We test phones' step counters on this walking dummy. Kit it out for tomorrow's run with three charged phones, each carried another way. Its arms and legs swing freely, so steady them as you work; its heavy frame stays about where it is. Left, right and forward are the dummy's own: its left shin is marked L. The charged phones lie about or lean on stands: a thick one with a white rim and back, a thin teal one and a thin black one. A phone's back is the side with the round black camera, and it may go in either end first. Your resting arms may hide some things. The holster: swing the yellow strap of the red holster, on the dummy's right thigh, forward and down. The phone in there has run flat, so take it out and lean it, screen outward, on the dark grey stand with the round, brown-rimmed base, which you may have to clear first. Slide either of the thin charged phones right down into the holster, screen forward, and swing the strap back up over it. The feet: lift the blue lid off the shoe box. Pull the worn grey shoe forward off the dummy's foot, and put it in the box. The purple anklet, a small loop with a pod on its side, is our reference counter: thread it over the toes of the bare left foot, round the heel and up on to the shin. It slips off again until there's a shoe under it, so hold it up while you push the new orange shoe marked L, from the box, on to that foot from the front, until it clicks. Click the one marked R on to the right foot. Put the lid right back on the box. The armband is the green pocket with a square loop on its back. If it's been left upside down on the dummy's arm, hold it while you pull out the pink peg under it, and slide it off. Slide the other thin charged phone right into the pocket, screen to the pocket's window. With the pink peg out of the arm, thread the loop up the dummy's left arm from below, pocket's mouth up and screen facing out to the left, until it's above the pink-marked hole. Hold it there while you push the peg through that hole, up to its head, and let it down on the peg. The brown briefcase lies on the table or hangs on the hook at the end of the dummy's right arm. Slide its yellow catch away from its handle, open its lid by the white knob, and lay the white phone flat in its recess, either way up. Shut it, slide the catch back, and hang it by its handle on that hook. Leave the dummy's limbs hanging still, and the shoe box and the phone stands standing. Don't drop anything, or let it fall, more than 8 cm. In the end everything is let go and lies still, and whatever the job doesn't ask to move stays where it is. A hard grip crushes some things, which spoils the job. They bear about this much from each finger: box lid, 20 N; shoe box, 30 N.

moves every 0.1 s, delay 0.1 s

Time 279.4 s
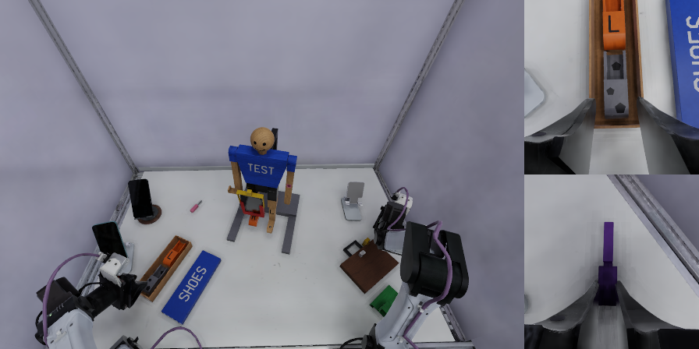C545 R614699384546550573584500446015 L404682320536548580591500459041

R486468492497497505490 L527496503487490494516
R474463487497494509490 L529497503484485493500
R476464492500493509490 L519504501484484492500
R467470493501491512490 L513506502484481492500
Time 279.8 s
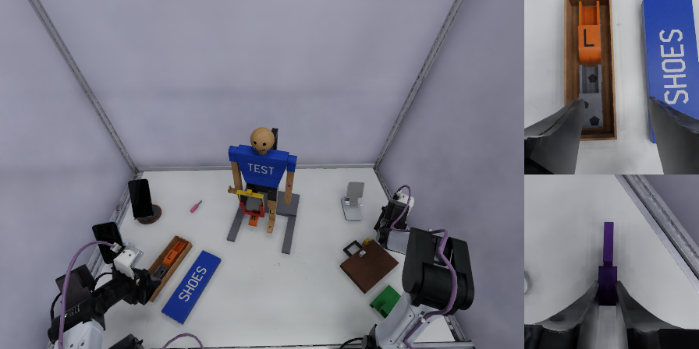C545 R612696380544556570585499447015 L415679321537553576591496458060

R460481490500489515490 L509505503484479493500
R455486488499488517490 L512500505486481495500
R450485485499488518490 L515494507488481496500
R448484484499488519490 L512491510489479496500
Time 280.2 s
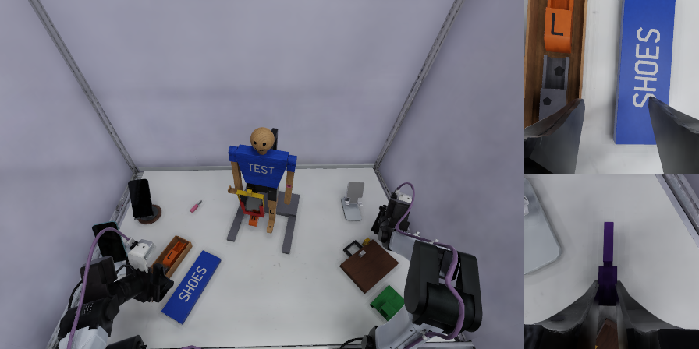C545 R603692375532563571589506455015 L423680320534564569594482470060

R450484485499488519490 L511492511489479496500
R449485483499488519490 L513494510488479496500
R449486482498488520490 L514495510488479496500
R449487481498488520490 L514494509489481496500
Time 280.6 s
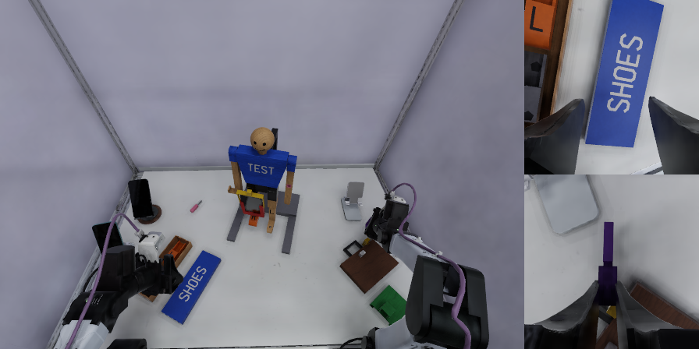C545 R591690370515570570591517463015 L430678322530571563595475484060

R448486481498488520490 L515494508489481496500
R447485480498487520490 L515494507488480496500
R448485481498488520490 L516495506489482496500
R447484480498488520490 L518495506488482496500
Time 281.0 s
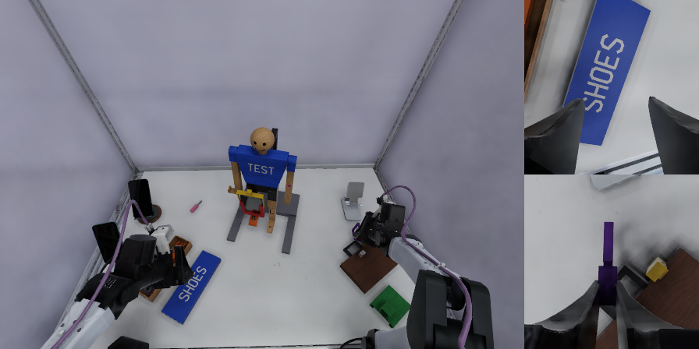C545 R578689364497574567591529472015 L438676323526578556595469498060

R447484479498488521490 L518496505488482496500
R449485479498488520490 L518495505489483496500
R448484479498488521490 L519495505489484496500
R447483478497488521490 L519496505488484496500
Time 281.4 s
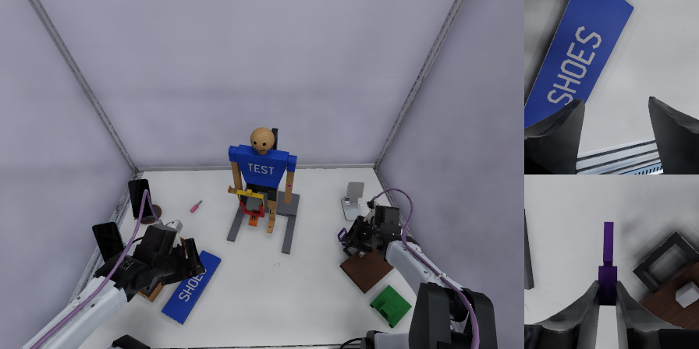C545 R565688357479575562589541480015 L446675324524585548593466514060

R449483479497488521490 L519496504488485496500
R448482478497488521490 L520496504488485496500
R448482477497488522490 L521496503487485496500
R450482477497489521490 L520496502487485496500
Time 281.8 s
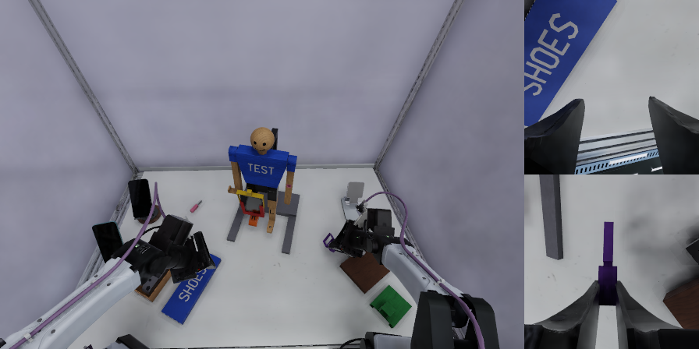C545 R552687351462574555584553487015 L454674326524589539589464529060

R449480477497488522490 L521497502487486496500
R449479478497488522490 L522497500486486496500
R450479479497489522490 L522497499486487496500
R450478478497488522490 L524496499486487495500
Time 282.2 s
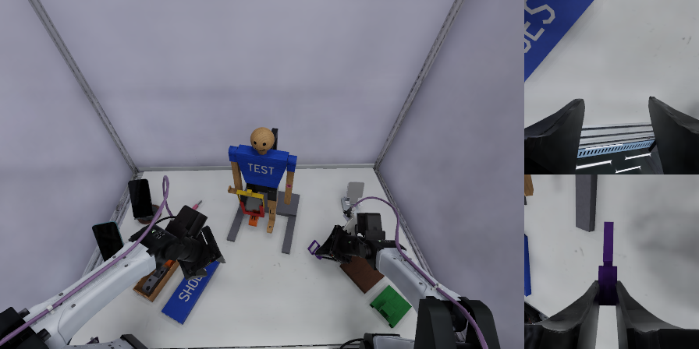C545 R539687344446570546576564492015 L461672328523592531583465543060

R450476480498488522490 L524496498485487495500
R452474483499489522490 L523496497485488495500
R451473483500489522490 L524497497484488495500
R451473482499489523490 L524497496484488495500
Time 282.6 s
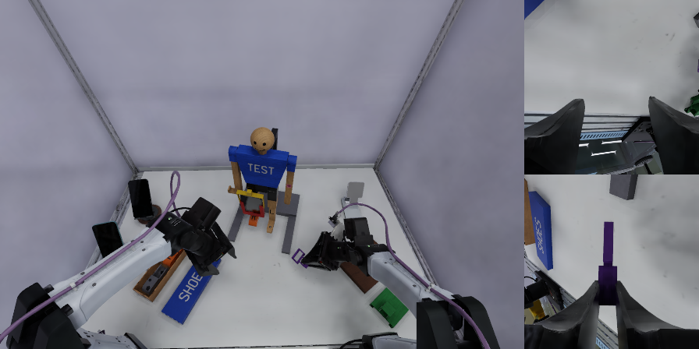C545 R526686336432565535567574494015 L469670329525594522576467556060

R453473483499489522490 L523497495485489495500
R453472484499488523490 L524496495485489495500
R456473486499489522490 L522496495485489495500
R460476487498490520490 L520497496486490496500
